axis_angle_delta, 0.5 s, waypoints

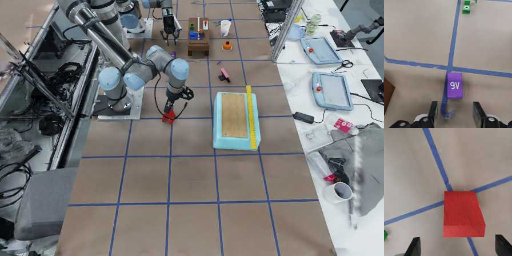R 314 -483 124, -24 9 -97, -33 -94 0, 88. L 293 95 70, 8 -61 -79, -99 -13 0, 46. Camera 434 -1117 997, 0 49 -87, 100 -1 -1

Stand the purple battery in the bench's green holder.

right position: -0.5 -1.2 -0.2; rotation: 0.02 0.26 -0.97 2.2; gripper: 8.7
left position: -0.3 -0.2 -0.3; rotation: -0.65 0.57 0.51 0.3; gripper: 4.7
